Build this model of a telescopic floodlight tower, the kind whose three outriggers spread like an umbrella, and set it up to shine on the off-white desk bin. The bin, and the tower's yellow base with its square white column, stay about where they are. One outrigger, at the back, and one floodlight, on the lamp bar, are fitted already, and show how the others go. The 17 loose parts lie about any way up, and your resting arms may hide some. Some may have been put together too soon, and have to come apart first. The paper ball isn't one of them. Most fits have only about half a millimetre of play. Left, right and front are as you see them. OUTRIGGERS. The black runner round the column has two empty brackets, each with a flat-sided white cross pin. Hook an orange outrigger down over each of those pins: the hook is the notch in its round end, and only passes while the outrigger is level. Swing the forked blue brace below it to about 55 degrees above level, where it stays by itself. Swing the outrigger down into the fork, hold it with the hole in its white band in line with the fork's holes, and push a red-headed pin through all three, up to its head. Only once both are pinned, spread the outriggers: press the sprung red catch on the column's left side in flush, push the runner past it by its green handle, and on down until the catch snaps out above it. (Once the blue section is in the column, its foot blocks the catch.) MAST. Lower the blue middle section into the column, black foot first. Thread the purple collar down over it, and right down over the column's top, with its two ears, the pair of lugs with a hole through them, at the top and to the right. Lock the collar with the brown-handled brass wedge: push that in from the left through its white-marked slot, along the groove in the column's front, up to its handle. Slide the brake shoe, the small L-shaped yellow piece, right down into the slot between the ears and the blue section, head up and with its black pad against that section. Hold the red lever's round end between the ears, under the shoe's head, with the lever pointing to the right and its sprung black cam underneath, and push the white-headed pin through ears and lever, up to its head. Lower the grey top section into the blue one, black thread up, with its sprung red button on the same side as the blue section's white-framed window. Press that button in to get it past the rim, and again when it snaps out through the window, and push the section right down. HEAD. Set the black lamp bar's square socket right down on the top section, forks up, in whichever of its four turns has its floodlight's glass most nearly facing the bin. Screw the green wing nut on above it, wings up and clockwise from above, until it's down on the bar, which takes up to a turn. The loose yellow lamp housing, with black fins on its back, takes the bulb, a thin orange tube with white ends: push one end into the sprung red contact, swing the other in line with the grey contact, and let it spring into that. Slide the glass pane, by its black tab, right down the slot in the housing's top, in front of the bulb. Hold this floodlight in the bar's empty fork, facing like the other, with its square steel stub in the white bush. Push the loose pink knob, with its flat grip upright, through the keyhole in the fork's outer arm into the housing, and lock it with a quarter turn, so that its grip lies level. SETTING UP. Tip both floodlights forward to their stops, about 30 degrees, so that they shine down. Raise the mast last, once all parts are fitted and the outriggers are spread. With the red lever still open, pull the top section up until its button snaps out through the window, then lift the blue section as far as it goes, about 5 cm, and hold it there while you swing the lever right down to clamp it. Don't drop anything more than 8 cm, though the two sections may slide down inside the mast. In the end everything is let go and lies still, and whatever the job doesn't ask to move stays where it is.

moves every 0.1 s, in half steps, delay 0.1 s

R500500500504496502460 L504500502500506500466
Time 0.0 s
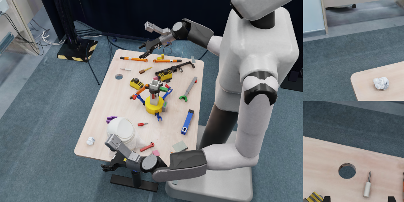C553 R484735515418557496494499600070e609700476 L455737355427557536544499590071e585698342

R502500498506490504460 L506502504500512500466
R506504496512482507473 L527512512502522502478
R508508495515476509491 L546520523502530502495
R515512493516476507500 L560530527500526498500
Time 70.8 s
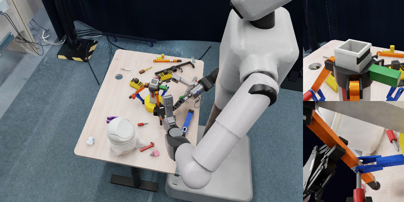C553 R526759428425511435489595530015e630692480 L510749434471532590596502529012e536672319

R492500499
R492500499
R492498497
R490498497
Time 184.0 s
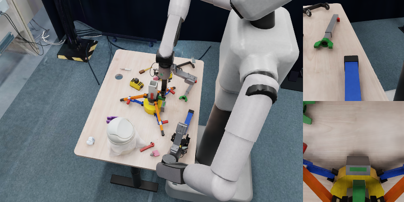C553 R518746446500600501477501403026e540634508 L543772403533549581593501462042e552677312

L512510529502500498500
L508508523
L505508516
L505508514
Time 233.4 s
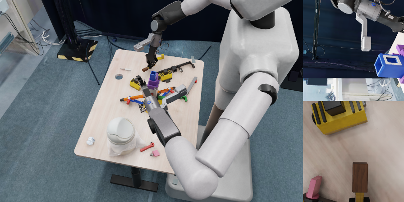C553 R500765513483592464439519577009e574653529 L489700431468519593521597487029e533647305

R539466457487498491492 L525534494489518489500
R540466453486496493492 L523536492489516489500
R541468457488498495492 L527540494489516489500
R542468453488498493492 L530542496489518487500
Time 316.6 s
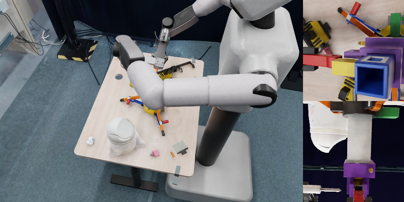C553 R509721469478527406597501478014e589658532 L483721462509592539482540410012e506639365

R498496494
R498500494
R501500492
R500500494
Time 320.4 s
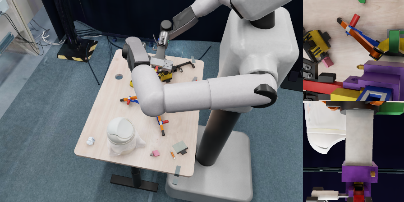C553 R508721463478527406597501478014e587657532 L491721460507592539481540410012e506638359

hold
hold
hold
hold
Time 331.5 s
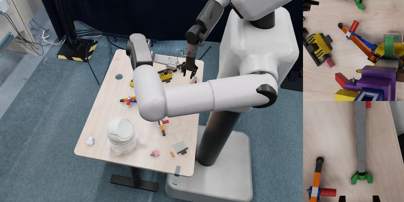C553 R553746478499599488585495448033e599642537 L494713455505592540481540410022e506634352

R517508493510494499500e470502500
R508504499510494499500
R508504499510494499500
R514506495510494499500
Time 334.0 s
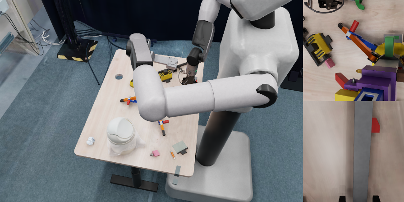C553 R556774477499600498588500453033e579654531 L494713455505592540481540410022e506634352

R502514500e478498494
R502516500e475498492
R496514502
R498512502
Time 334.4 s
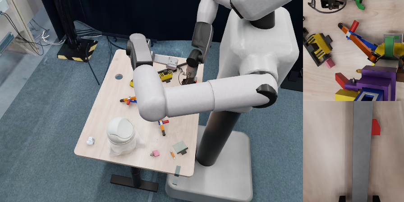C553 R556777477499600498588500453033e577654530 L494713455505592540481540410022e506634352

R500508500500500500475
R502504500500500500475
R500502500500500500485
R500502500500500500491
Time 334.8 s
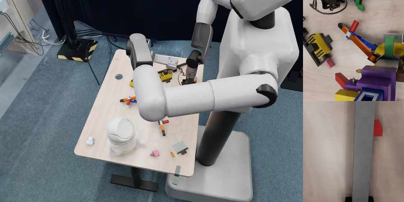C553 R556777477499600498588500453018e576654530 L494713455505592540481540410022e506634352

R500502500500500500491
R500502500500500500491
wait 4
L500498498506490500500
L498496498510482499500
L493494489514476497524
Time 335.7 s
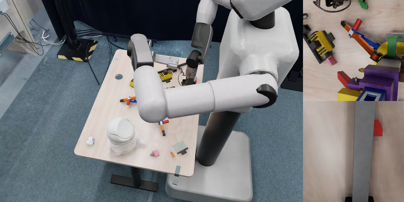C553 R556777477499600498588500453018e576654530 L494712455502590543487543411022e506635348

L487490483516472497524
L482484475516470497515
L480480470516470497500
L478476466518470497500
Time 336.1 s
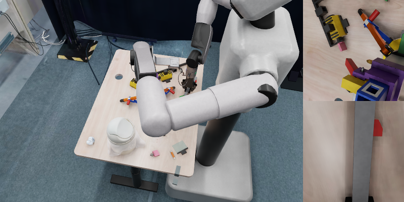C553 R556777477499600498588500453018e576654530 L491709452495585552503552415045e508636339

L477476464518470495500
L473474464516470495500
L473474464516470497500
L474474466518470497500e532520446
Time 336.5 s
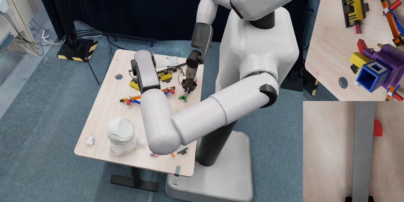C553 R556777477499600498588500453018e576654530 L484702445483577561524563426046e514638326

L476478466518470497500e534522450
L480482470516470497500
L484484473516472497500
L487488481516472497500
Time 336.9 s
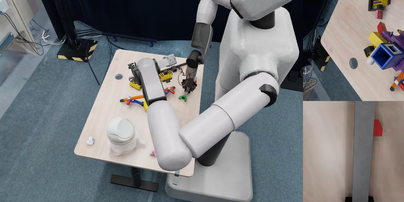C553 R556777477499600498588500453018e576654530 L480697439470570565539571442046e519641318

L491494483516470495500
L499500492510482497500
L502504496
hold
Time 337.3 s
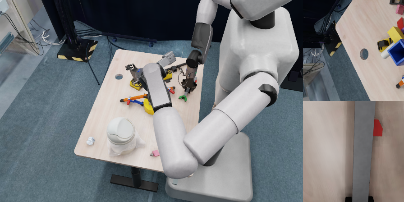C553 R556777477499600498588500453018e576654530 L479697437463566566547574453046e522643315

hold
hold
hold
R498480500
R496458498
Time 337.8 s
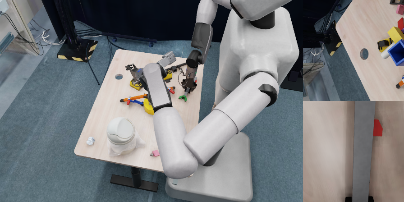C553 R556776477499600498588500453018e577653531 L479697437463565566548574453046e522644315

R494452498492504501490
R492456497480510503490
R488462501474514502490
R486468503472516500490e537454519
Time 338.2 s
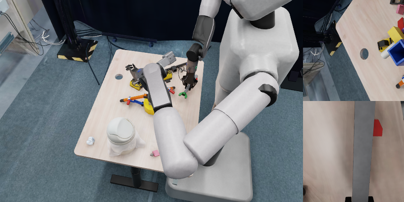C553 R555768475498599488586495449018e582647534 L479697437463565566548574453046e522644315

R476460502470516502490e539456517
R470452504468514504490
R464442503467514506490
R462434503469512506490
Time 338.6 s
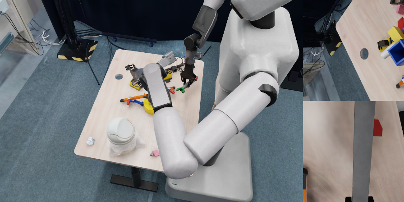C553 R551758473495592461580480444018e592638537 L479697437463565566548574453046e522644315

R452422498469512508490
R446416496467510510490
R444410496467508512490
R444406496469508512490
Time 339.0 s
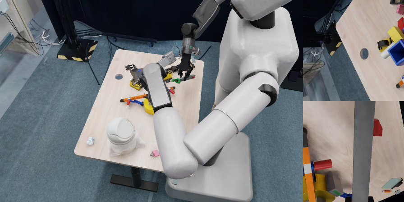C553 R543741471488579440578470445018e601633538 L479697437463565566548574453046e522644315

R442402492471506512490
R443402490471504514490
R443404490473502516490
R445404490475500516490
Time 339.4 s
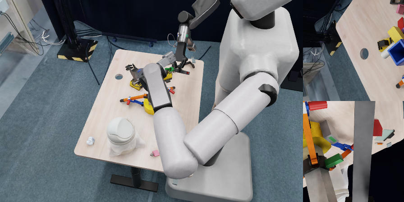C553 R532721467480562424579465450018e606631538 L479697437463565566548574453046e522644315

R443402486475500518490
R443404484474500520490
R445406482474496522490
R445406478474496522490
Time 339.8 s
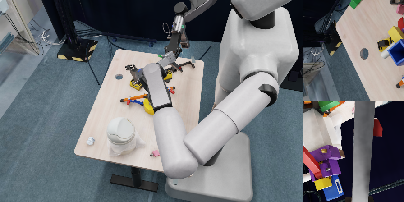C553 R522701463474543414585467458018e605631538 L479697437463565566548574453046e522644315

R448408474476494524490
R450410472476492526490
R452418470478492528490
R456426469480492529490e464520499
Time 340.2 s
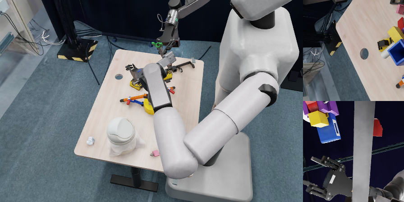C553 R512682458472522406592477467018e599632538 L479697437463565566548574453046e522644315

R464440465482490529490e462526497
R471454464482490529490
R480476466486490523490
R486486475491492519490
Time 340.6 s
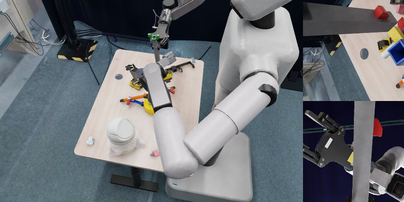C553 R506672451476505403597493476018e592636538 L479697437463565566548574453046e522644315

R491494481495494516490
R495498488497496510490
R496504494
R496510498
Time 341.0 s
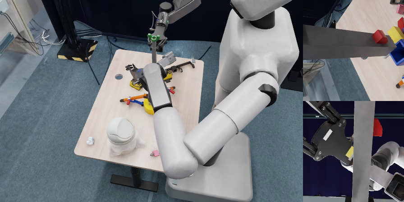C553 R505671448479501402598499479018e588638537 L479697437463565566548574453046e522644315

R496514498
R498516498500500502490
R500514498
R500508500
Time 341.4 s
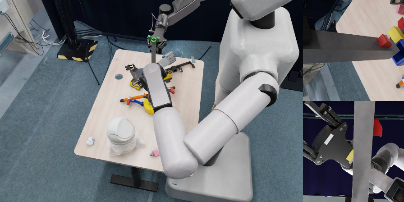C553 R505674448479500402598500479018e587638537 L479697437463565566548574453046e522644315

hold
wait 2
R498506498498498502490
R498512494
R498510496496500500490
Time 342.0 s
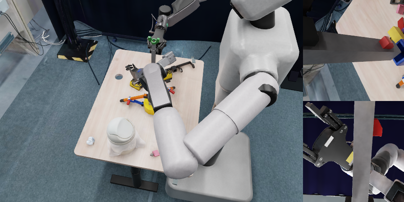C553 R504675447480499402598501480018e586639536 L479697437462565566548574453046e522644315

R500508498
R500508500
R500510500
R498510500
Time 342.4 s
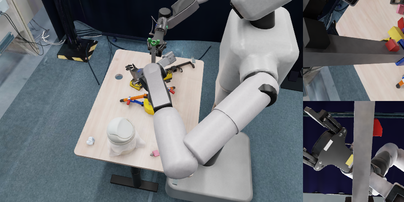C553 R504676447479498402598501479018e585640536 L479697437462565566548574453046e522644315

R500512500
R500514500
R500518500
R500516498
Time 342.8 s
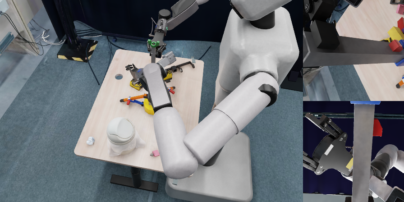C553 R504679447479498402598501479018e584641536 L479697437462565566548574453046e522644315

R500516498
R500512500
R500508500
R500508500
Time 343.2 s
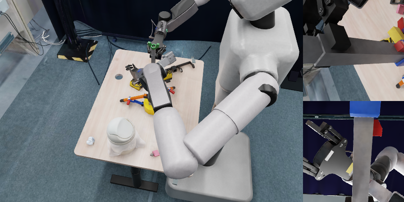C553 R504681447479498402598501479018e583642535 L479697437462565566548574453046e522644315

R500506500
hold
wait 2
L502500500502502494500
L504500502507502490500
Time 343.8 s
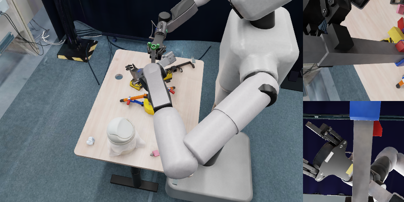C553 R504682447479498402598501479018e583642535 L480697438464565567548574453046e522644315

L502502500513500481500
L506506498516502473500
L506508496518502471500
L510510497520500469500
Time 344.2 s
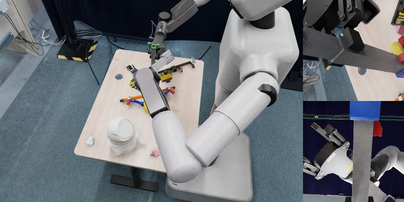C553 R504682447479498402598501479018e583642535 L482697438477562575560570460046e524646313

L516514497520500469500
L518516497518502469500
L522516498518502469500
L524518498518502469500
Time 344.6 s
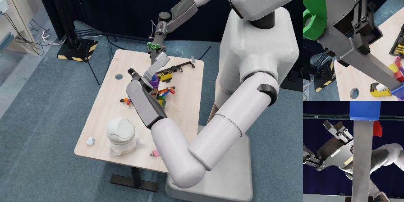C553 R504682447479498402598501479018e583642535 L486699439490555583573561468046e527648311

L526520498518502467500
L526520498518502467500
L528520500520502467500e516534503
L530522500520502467500e516538505
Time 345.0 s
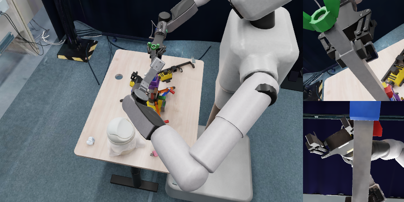C553 R504682447479498402598501479018e583642535 L492701439504541591586545475046e529653311

L530522500518502467500
L528520500518502467500
L526516502520502469500
L524516502520504469500
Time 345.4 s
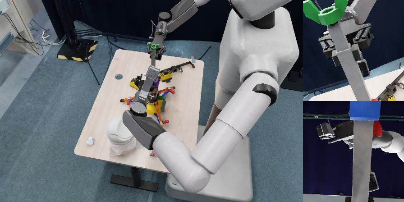C553 R504682447479498402598501479018e583642535 L498704439513525596594527480046e531660313

L522516502518504467500
L516516501518502467500
L514512505520502469500
L512510507518502471500
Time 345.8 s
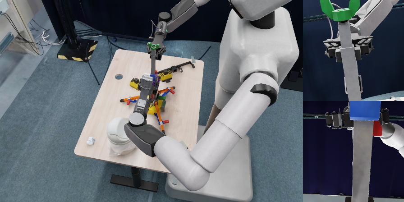C553 R504682447479498402598501479018e583642535 L502706439519506598598508480046e532666317

L510506525511502483500
L507504535504502494500
L507498537
L505500520e503514510
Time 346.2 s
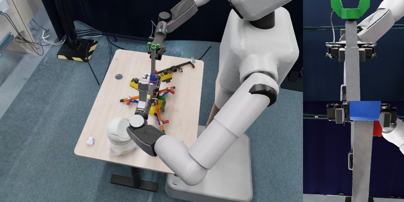C553 R504682447479498402598501479018e583642535 L503706444521500598598501479046e532670321

L503500516e505512508
L503500518
L505500520
L503500512
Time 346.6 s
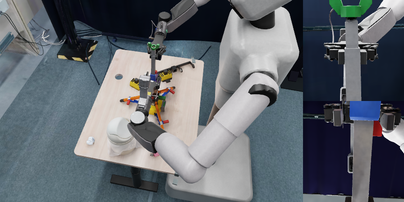C553 R504682447479498402598501479018e583642535 L504707447521500598598501479046e532672323

L503500510
L503500512
L505500516
L505500514
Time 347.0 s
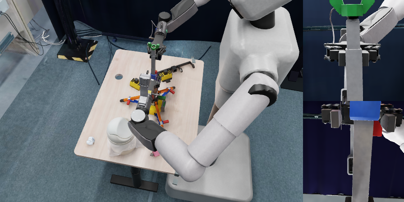C553 R504682447479498402598501479018e583642535 L504706450521500598598501479046e532673325

L503500508500500498470
L500502504500500498470
L500502502500500500481
L500500502500500500491
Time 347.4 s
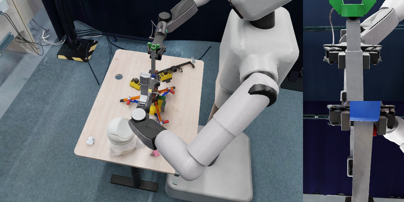C553 R504682447479498402598501479018e583642535 L505706451521499598598500479026e532673325

L500500500500500500491
L500500500500500500491
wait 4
R500502500
R500506500
R500508500
R500508500
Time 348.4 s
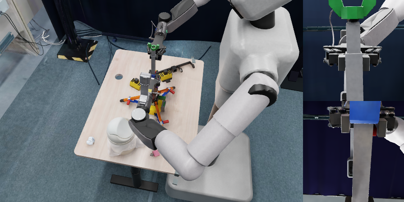C553 R504683447479498402598501479018e582642535 L505706451521499598598500479026e532673326

R500506500
R500506500
R500506500
R498506500
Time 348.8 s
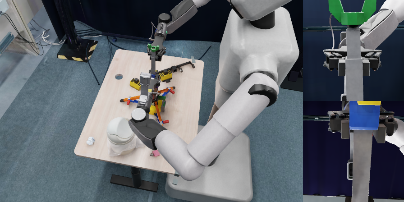C553 R504684447479498402598500479018e582643535 L505706451521499598598500479026e532673326

hold
hold
hold
hold
L500500500500500500519
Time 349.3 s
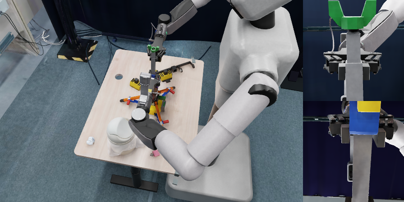C553 R504685447479498402598500479018e582643535 L505706451521499598598500479026e532673326

L500500500500500500519
L500500500500500500514
hold
hold
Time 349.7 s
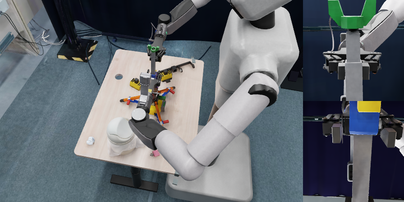C553 R504685447479498402598501479018e582643535 L505707451521499598598500479044e532673326

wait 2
R500504500 L500508500
R500508500 L500516500
R500512500 L502518500
R498512500 L504518500
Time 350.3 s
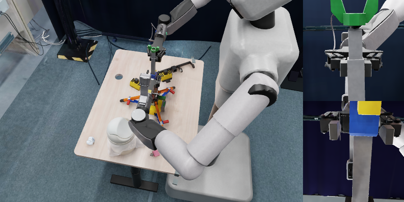C553 R504686447480498402598501480018e581644535 L504708451520499598598501480044e532674326

R498512500 L504518500
R500512500 L504518500
R500510500 L504516500
R500506500 L504508500500500500472
